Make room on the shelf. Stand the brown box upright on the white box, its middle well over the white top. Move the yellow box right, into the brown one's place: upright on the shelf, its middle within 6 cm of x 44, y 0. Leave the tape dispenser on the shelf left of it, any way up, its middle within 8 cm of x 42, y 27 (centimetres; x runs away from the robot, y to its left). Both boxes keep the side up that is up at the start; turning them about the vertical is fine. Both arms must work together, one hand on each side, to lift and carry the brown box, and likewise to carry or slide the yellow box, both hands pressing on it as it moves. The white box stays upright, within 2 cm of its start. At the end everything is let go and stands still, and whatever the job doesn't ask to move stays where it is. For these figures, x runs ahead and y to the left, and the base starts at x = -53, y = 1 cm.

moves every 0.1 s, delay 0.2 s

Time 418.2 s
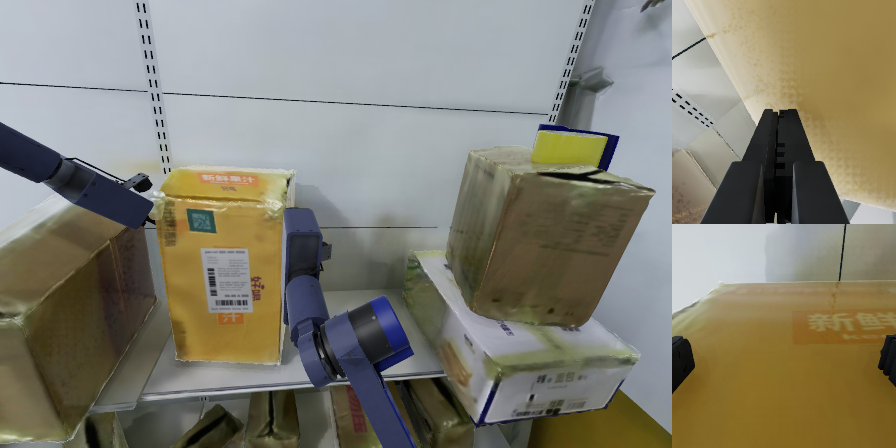C524 R483563377481500598497600499082e550627279 L427562375545568558579499439000e392587288 E489524

R545500506 L553499509500503499506
R544498505500500500500e522512500 L552498508501503500506
R544498505501501501500e521512499 L551498508501503500506
R545500506 L553498508500503500506
R544499506500500500500 L552498507500503500506
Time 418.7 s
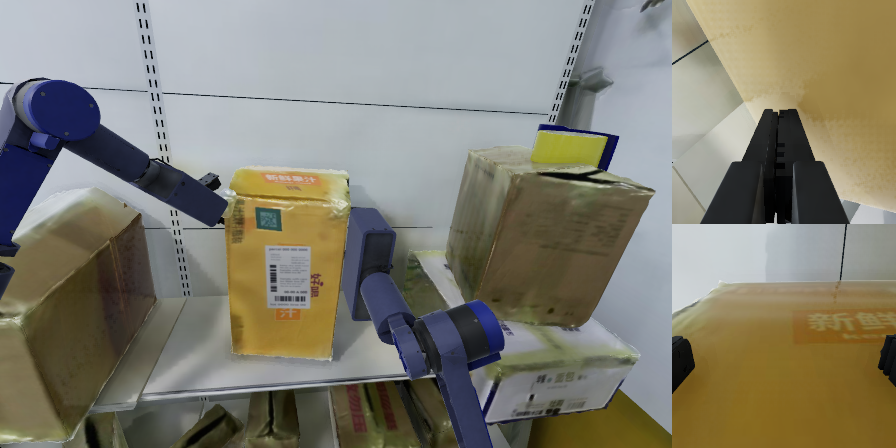C524 R511563380484500599497600499082e565634282 L456561381547568557577499437000e407582290 E489524

R542499505500501500500e524507503 L550498507500503500506
R539499505e521507500 L547498507501503500506
R529504503 L537503504501502499506
R523508503 L531507502500502499506
R513510501 L520510501500502500506e502499499
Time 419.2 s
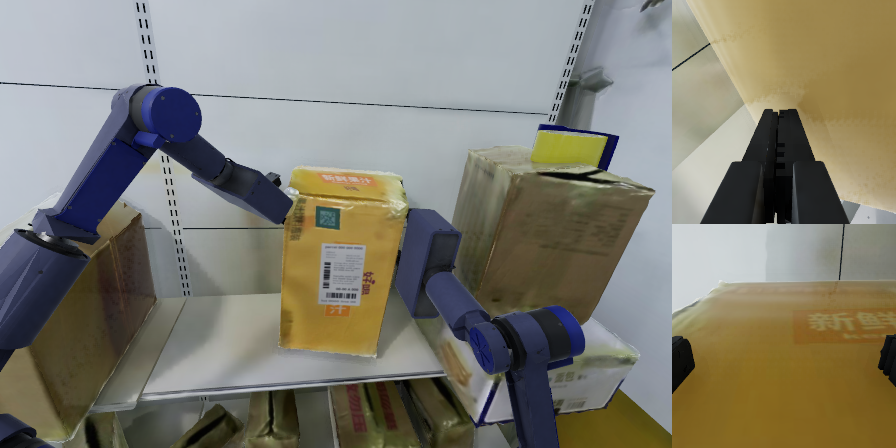C524 R533563383487500599496600499082e578638284 L478561385548568555576500435000e418575290 E489524

R506510500 L513510500500501500506e497503500
R500506499 L507505500500501499506
R497501499 L505501499500501499506
R496499499 L504499498500501499506
R496500498 L504499498500501499506
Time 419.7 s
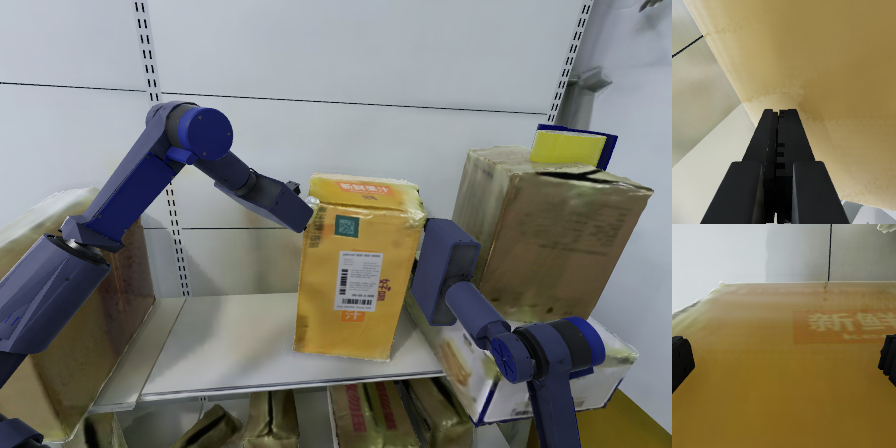C524 R544567387486500599495600499082e589640284 L489564389548568555575500434000e423574291 E489524

R496500498 L504499498500501500506
R496499499 L503499499500501500506
R496499499 L504499499500501499506
R496500498 L504499498501501499506
R496499498 L504499498501501500506
R496499499 L504499498500502500506
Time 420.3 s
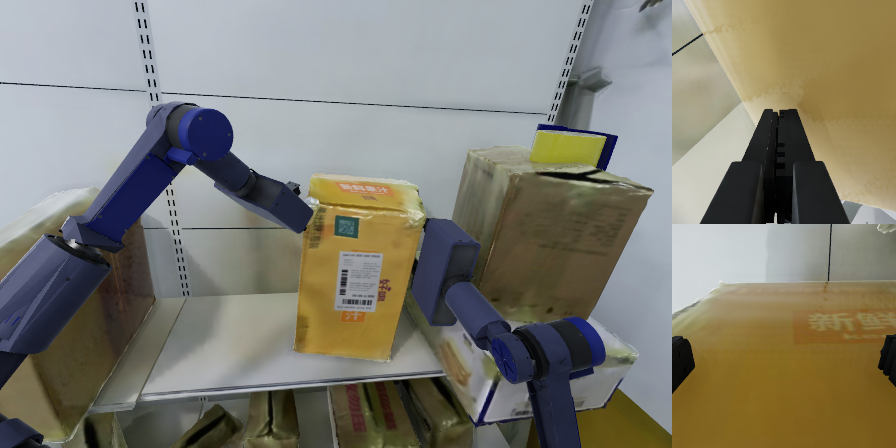C524 R544567387486500599495600499082e589641284 L489564389548568555576500435000e423574291 E489524

R496500499 L503498499500502499506
R496500498 L504499499500501499506
R496499498 L504500498500501499506
R496499499 L503499498500501499506
R496499499 L504499498500501500506
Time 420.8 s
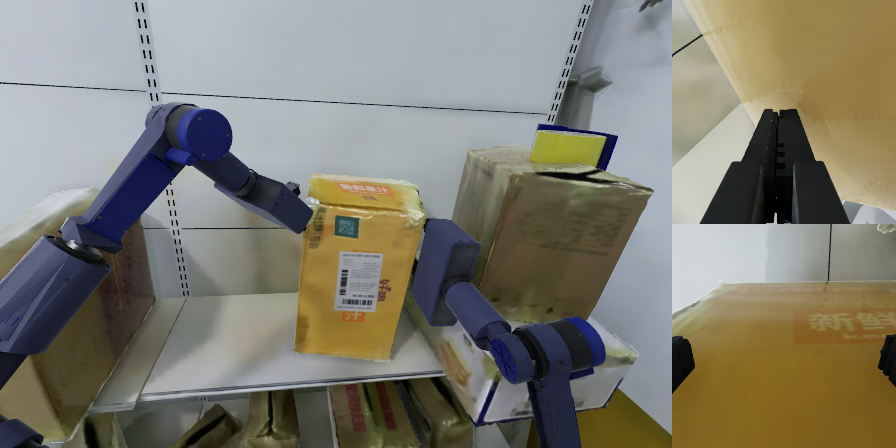C524 R544567387486500599495600499082e589641284 L489564389548568555575500434000e423574291 E489524

R496500499 L504499499500501500506
R496499498 L504499499500501499506
R496499498 L504499498500501499506
R496500499 L504499498500501500505
R504499499500500499488 L496499499501501500505
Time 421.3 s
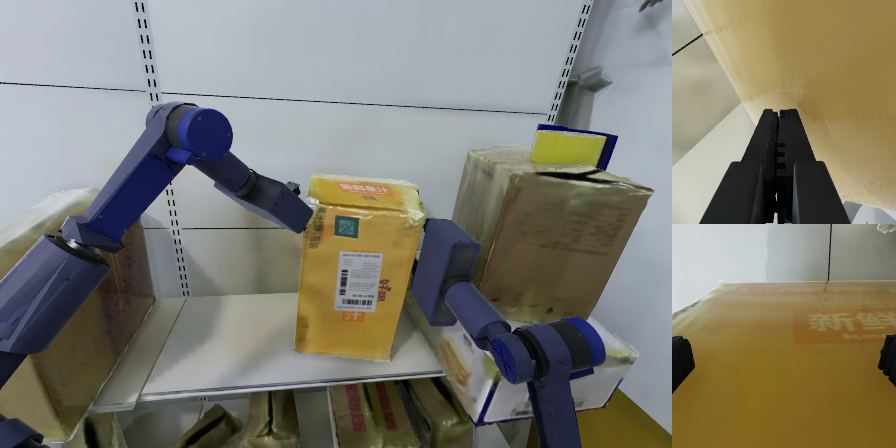C524 R544567387486500599495600499082e589641284 L489564389548568555575500434001e423574291 E489524

R511499498500500499488 L488499499501501499506
R510494490500499500493 L486499500500501499506
R508487483 L485500501500500500505
R504476471 L477500501
R500467461 L469500501
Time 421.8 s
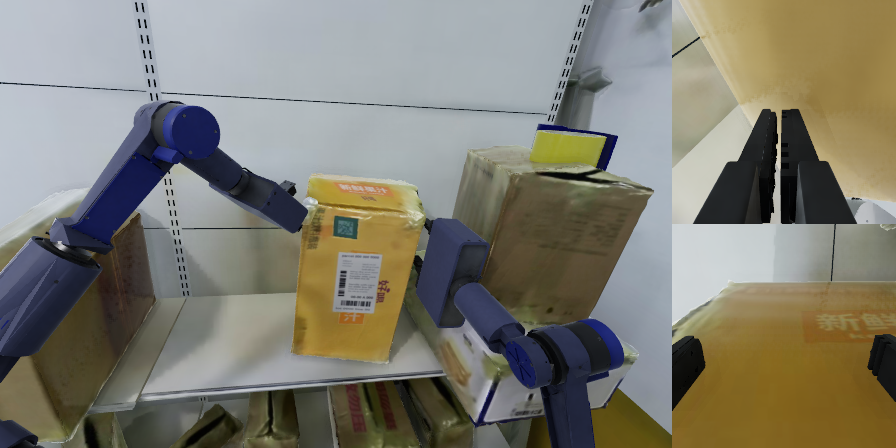C524 R545564383484500599495600499072e590639286 L487563388551567555574500432002e421576291 E489524

R496453465499499495500 L465500493500499499500e475513500
R494444474496497490500e455446547 L466500485501498499500e474519498
R492437483494496487500e452425554 L469501478502497499500
R489433490493496485500 L472501472502496498500
R493433493494495482500 L474501470502496498500
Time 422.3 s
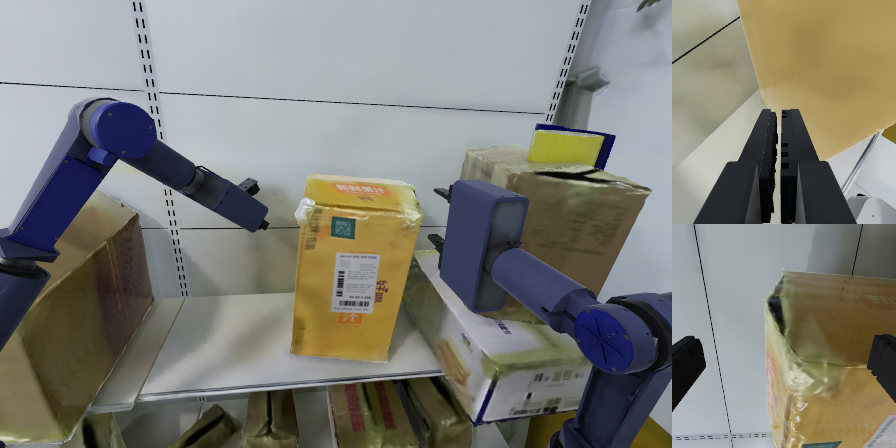C524 R545546368482505598505600496072e578627298 L472562385551565556574500433002e411581291 E489524

R496434493494494480500 L474501469502497499500
R508450497496493478500 L474501469502497499500
R518464499497492477500e511441517 L476499469503496498500
R524471502497493476500e516449513 L475501470503496498500
R523470502498492476500 L474501470502496499500
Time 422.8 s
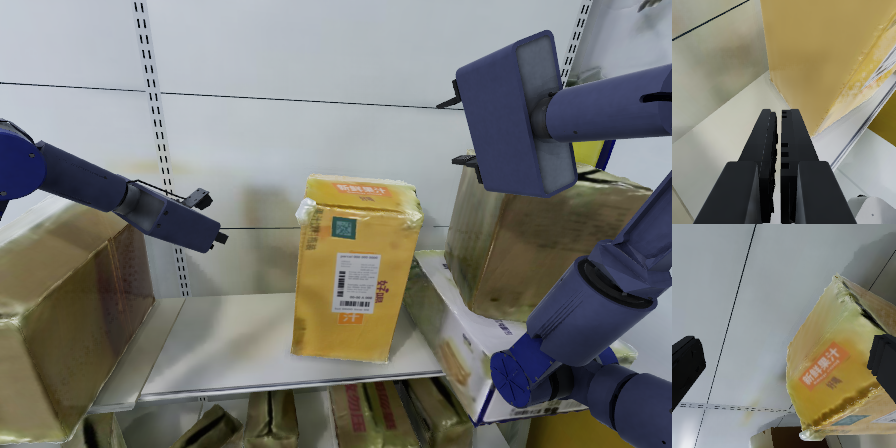C524 R542514364477523595542590488072e568579321 L458562368549562562578500438002e403594288 E489524

R525473503498492476500 L474500470502496498500
R527476504497492476500 L476500469503497498500
R541484508498490477500 L475501469502496499500
R553494512499488478500 L475500470502496499500
R558499514499488478500 L476499471503496498500
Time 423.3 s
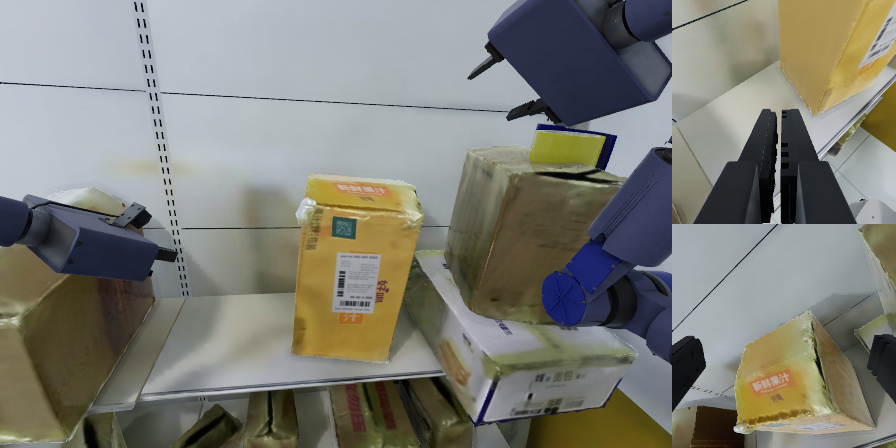C524 R557499367478541589582556495072e583553327 L443561350546556569583500445002e397605283 E489524

R560500515499488479500 L475500471503496498500
R554501514499489481500 L478500473502497499500
R549501513499491483500e556491494 L480500476501497499500
R542500510499492485500e552491492 L483500480502498499500e481503494
R536500508499493487500 L486500483502498499500e477503493
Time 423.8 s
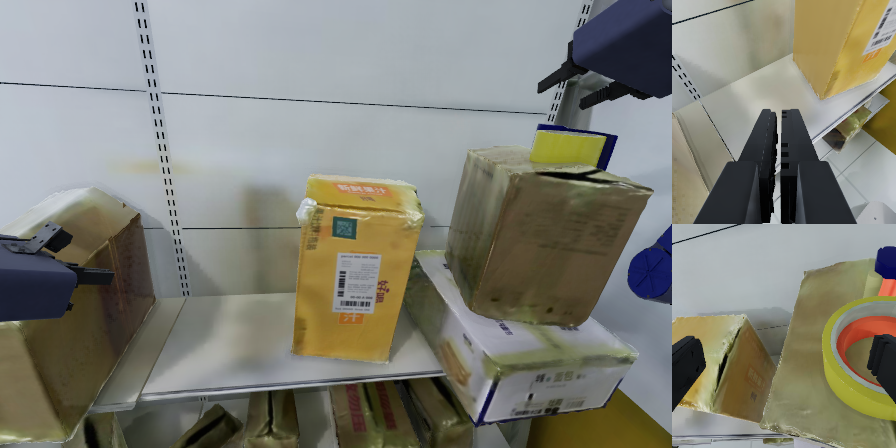C524 R586499374477552582597520515072e609547328 L430561335542552574587500451002e392610279 E489524

R528500507499495490500 L488500487
R523500506499496493500 L491500489501499499500
R512500503500498496500e520497494 L495500494
R503500501e514499496 Le491499498
Le491498499
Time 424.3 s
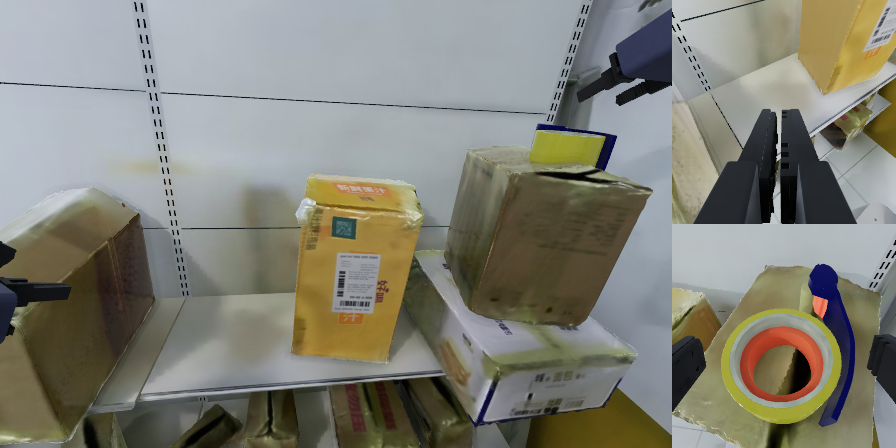C524 R602500378478558579597501526072e626544324 L424561327541549577588499453002e385611277 E489524

hold
hold
hold
R502504514
R503508529499499500500
R503512541
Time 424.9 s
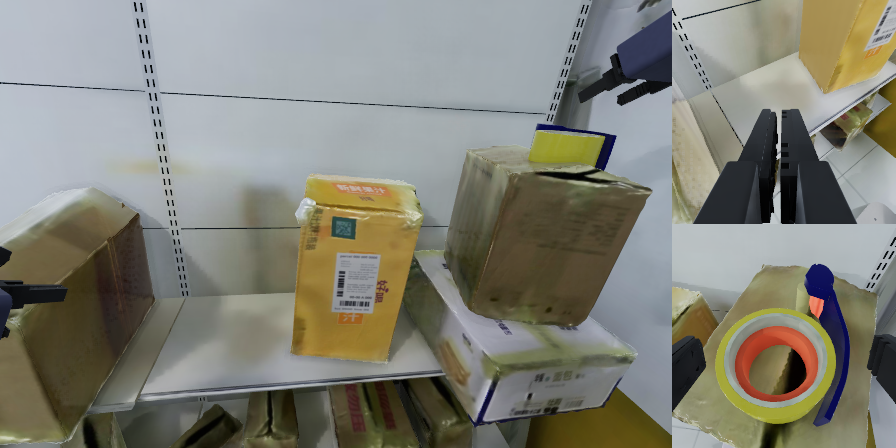C524 R602499379479557579597500526072e630544323 L424561327541549577589499453002e383611276 E489524

R504515548499498500500e506508499
R503517546e506508499
R503518540499499499500
R499521528
R497523519
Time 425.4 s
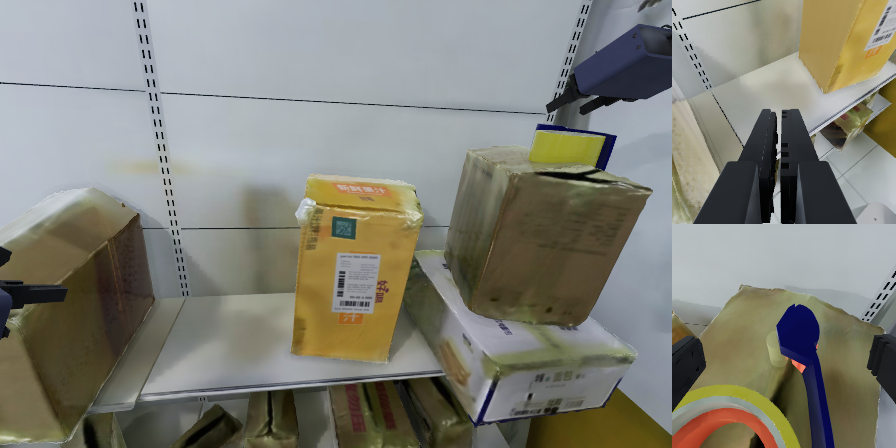C524 R605506400477558578596500528072e631548323 L424561327541549577589499453002e383611276 E489524

R497520513
R498515508
R499507504
R499502501
hold
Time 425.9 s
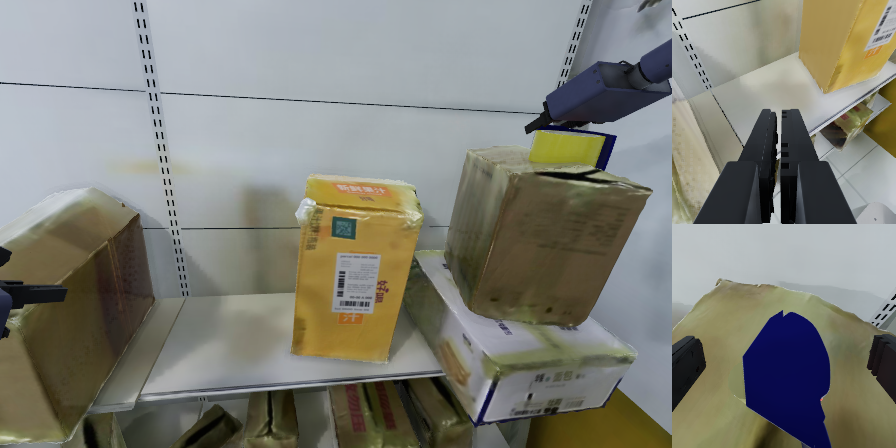C524 R604515409477559577596500528072e631554324 L424561327541549577589499453002e383611276 E489524

hold
R500500500500500500460
R500501500500500500460
R500500500500500500460
R500500500500500500460
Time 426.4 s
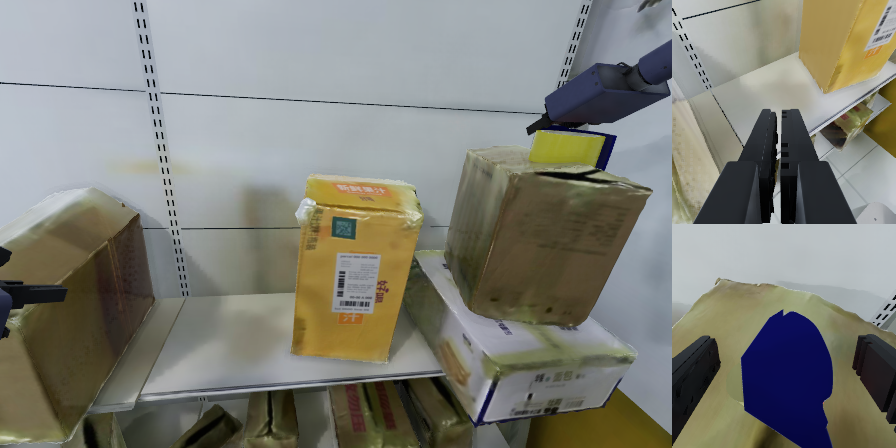C524 R604516409477559577596500528050e631554324 L424561327541549577589499453002e383611276 E489524

R500500500500500500471
R500501500500500500471
R500500500500500500471
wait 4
R494488500
R489476499
R469474495
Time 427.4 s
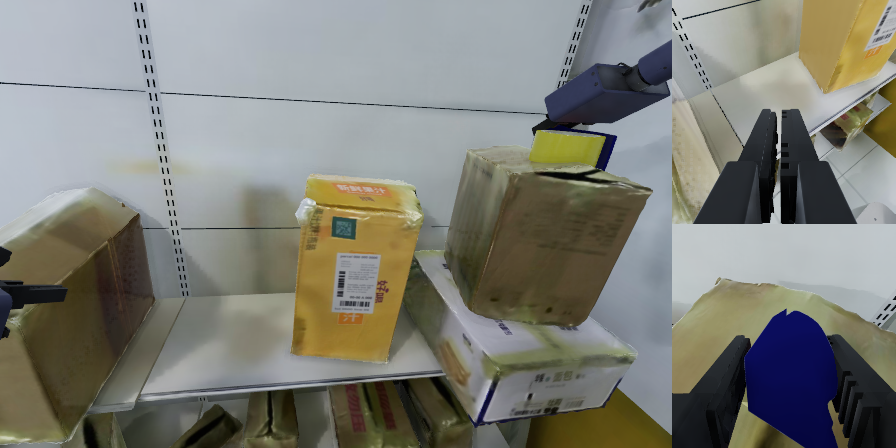C524 R603515409477560577596500528030e630553324 L424561327541549577588499453002e383611276 E489524

R452478491501499500490
R442491490
R435500489501498500490
R432505489
R434506489
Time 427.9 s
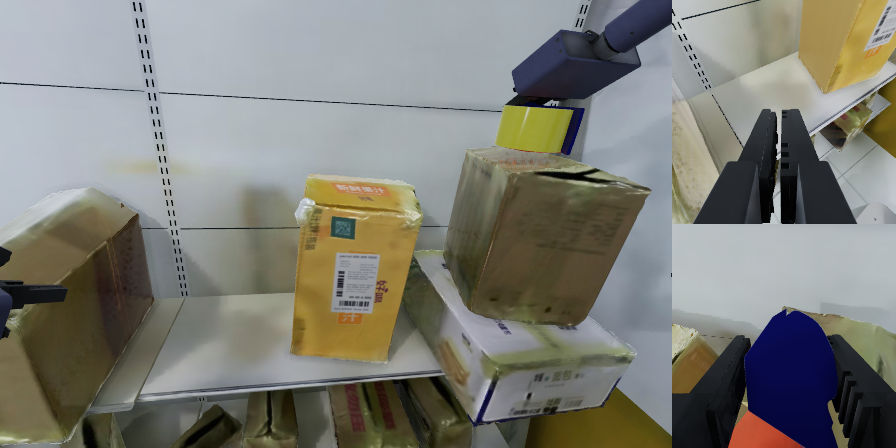C524 R582507406477559577596500529030e617546326 L424561327541549577589499453002e383611276 E489524

R433506489500498500490
R433505489
R433505489
R433505488500498500490e454501496
R433505488e454501493
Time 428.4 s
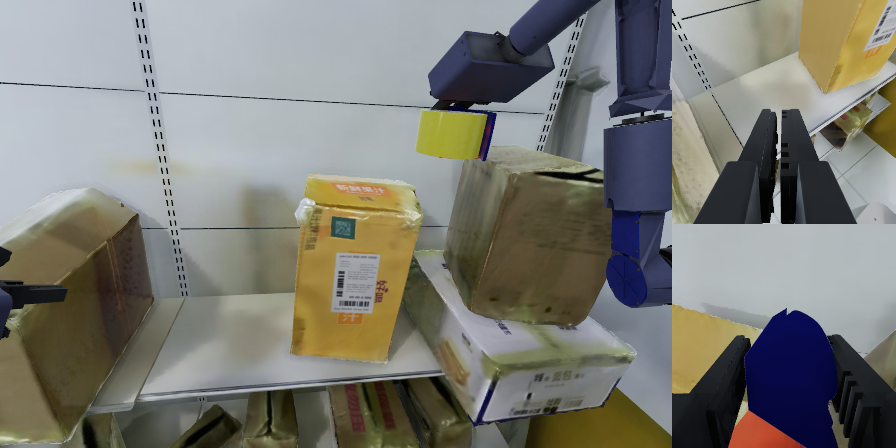C524 R547510400475559577595500531030e597546327 L424561327541549577589499453002e383611276 E489524

R433505488501499501490
R433505488
R433505488500498500490
R433505488
R434506488500498500490
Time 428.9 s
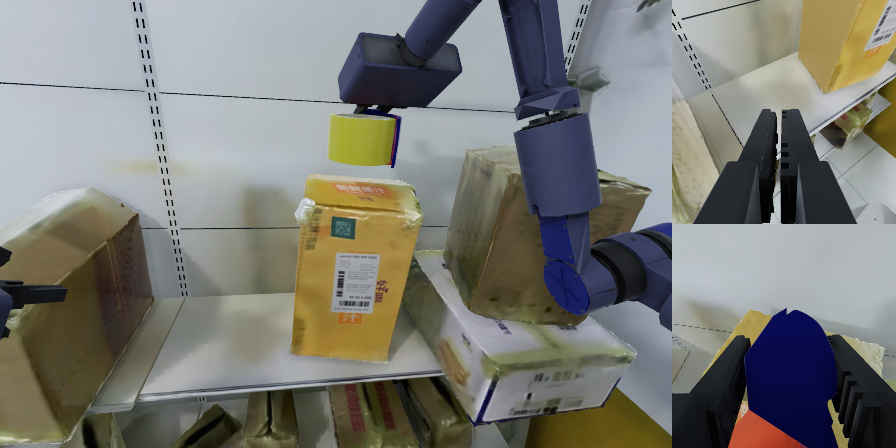C524 R512513395473558577594500533030e574545323 L424561327541549577589499453002e383611276 E489524

R433507487
R434509488
R441524489
R447537490501499500490e470520485
R456547492e476531490
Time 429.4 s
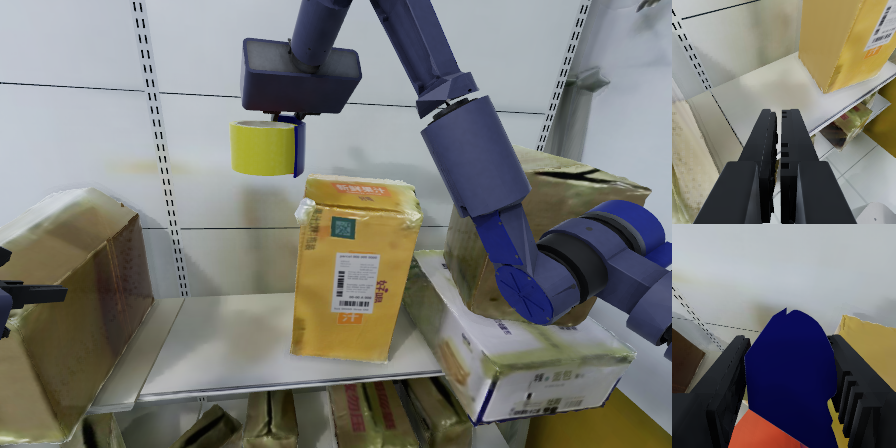C524 R477518389471558576594501535030e554541313 L424561327541549577589499453002e383611276 E489524

R461555494
R466558497
R471560500
R482561507
R490563513
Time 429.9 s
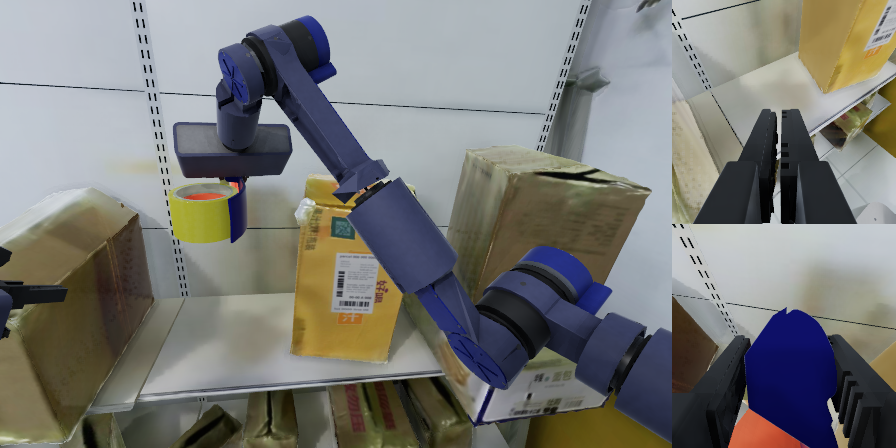C524 R456545387471558576594500535030e544555308 L424561327541549577589499453002e383611276 E489524

R496566517
R498565518
R500564518
R500564518
R500561515
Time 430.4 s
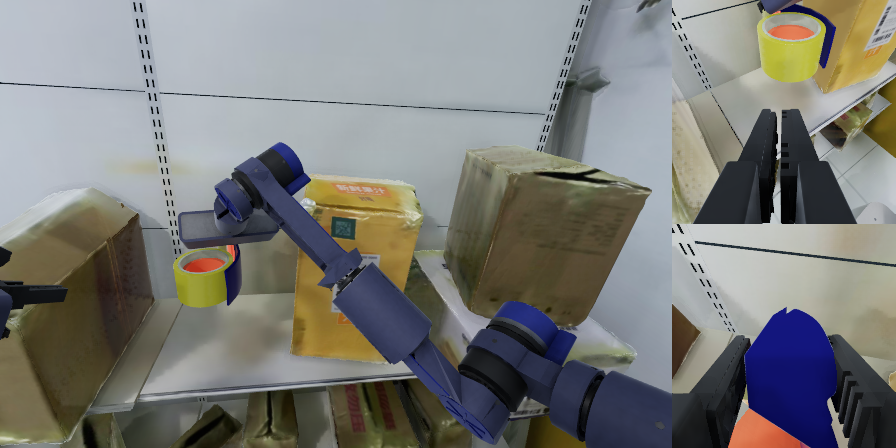C524 R452579395471558576593500536030e545574308 L424561327541549577589499453002e383611276 E489524

R500557511
R500550507
R500544503
R499536501e500520493
R499529501e500517493
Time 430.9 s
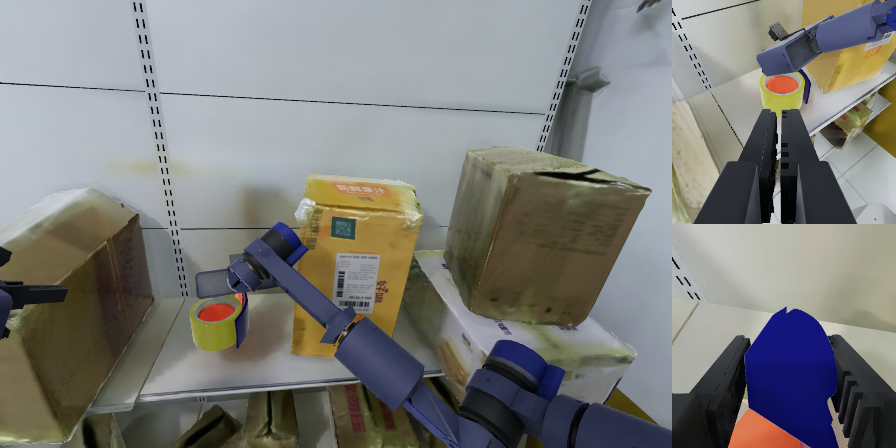C524 R452609401471558576594500535030e548587307 L424561327541549577589499453002e383611276 E489524

R500521499
R500514499
R500507500
hold
hold
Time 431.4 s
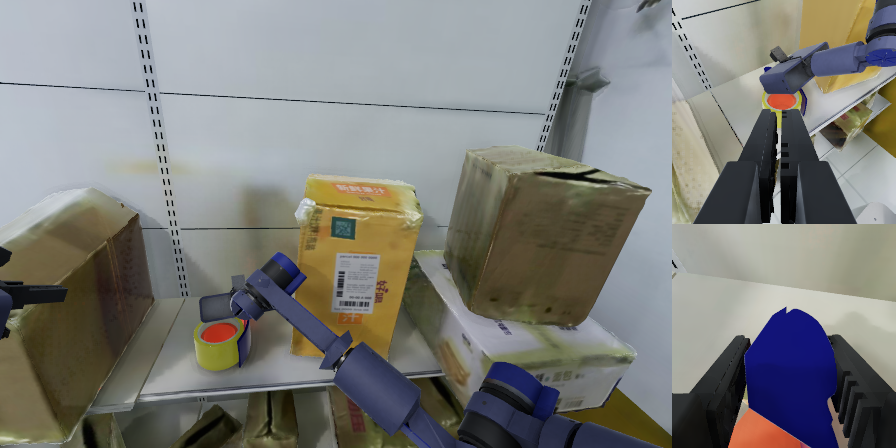C524 R452620401471558576594500535030e549593304 L424561327541549577589499453002e383611276 E489524

hold
R500500500500500500540 L500500500500500500540
R500500500500500500540 L500500500500500500540
R499500500500500500540 L500500500500500500540
R499500500500500500529 L500500500500500500540
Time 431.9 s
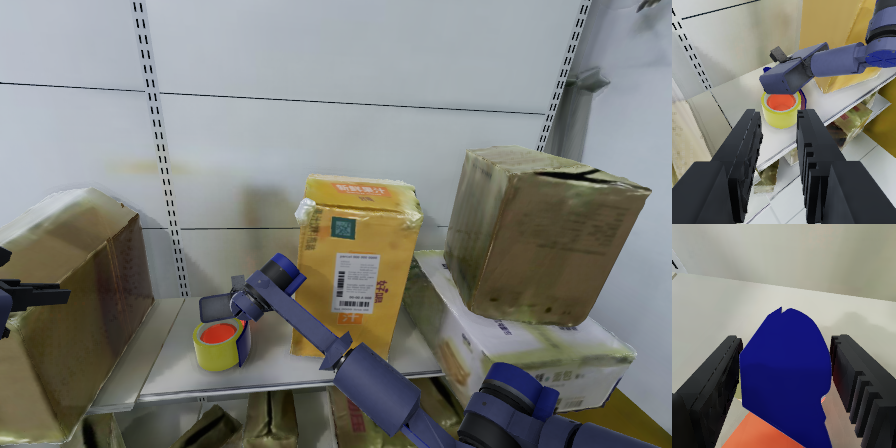C524 R452620401471557576594500535045e549594304 L424561327541549577589499453024e383611276 E489524

R500499500500500500512 L500500500500500500534
L500500500500500500517
L500500500500500501504
hold
hold
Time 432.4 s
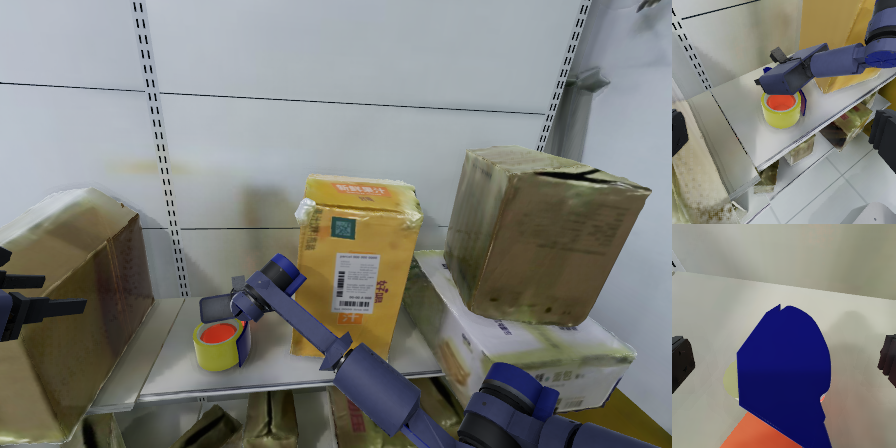C524 R452620401471558576594500535082e549594304 L424561327541549577588499453082e383611276 E489524

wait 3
R501491495
R504482491 Le485497497
R506472481 Le482497496
R508467474
R508471463
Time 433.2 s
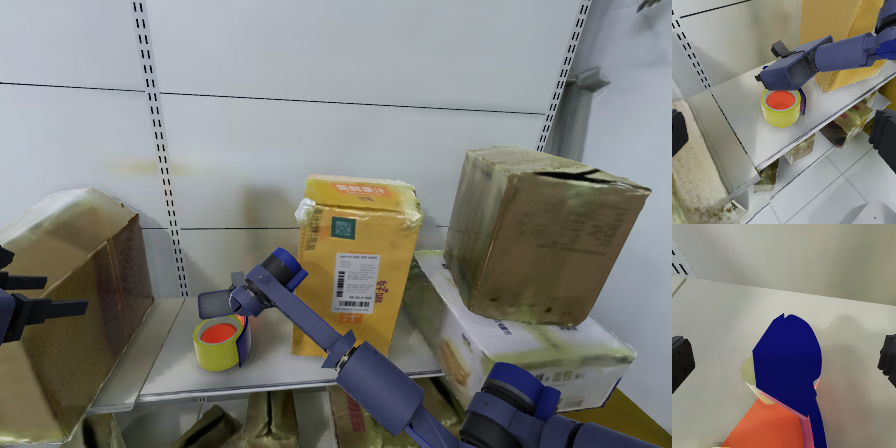C524 R453615398471558576594501535082e550595305 L424562327541550577588499453082e380611275 E489524

R508476455
R507481456 Le485497496
R507483461 Le485496496
R506486466e498511492
R505487470e496509492
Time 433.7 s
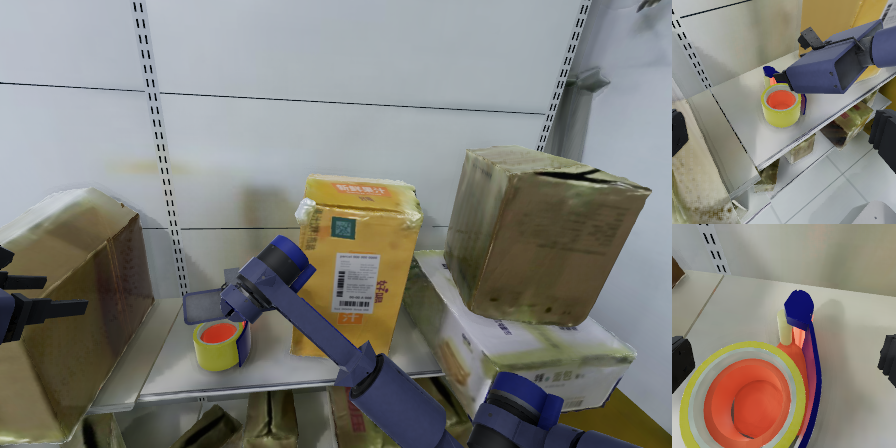C524 R456601377471558576594500535082e553599304 L424562327540550577589500453082e377610275 E489524

R503490475
R502492480
R501495489 Le491497498
R500499498 Le492498498
hold
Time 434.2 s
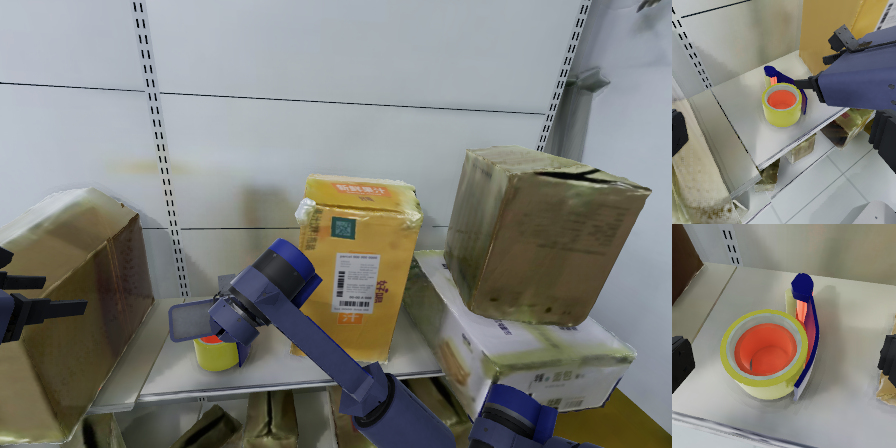C524 R459595365471558576594500535082e552602302 L424562327540550577589500453082e376610274 E489524

hold
hold
hold
hold
hold
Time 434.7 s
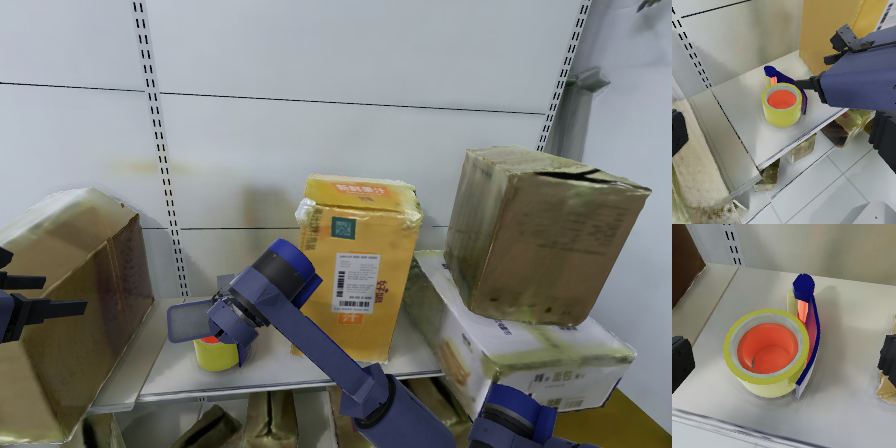C524 R459595364471557576594500535082e552602302 L423562327540550577589500453082e374610274 E489524

hold
hold
hold
hold
hold
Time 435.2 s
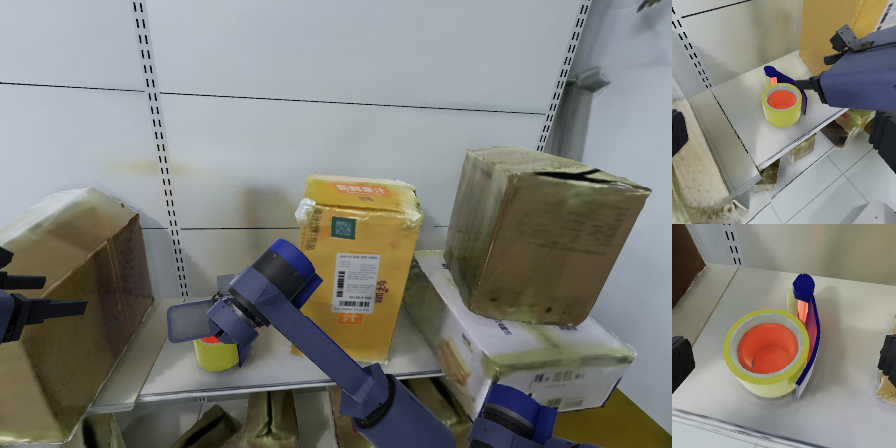C524 R459595364471557576594500535082e552602302 L424562327540550577589500453082e374610274 E489524

hold
hold
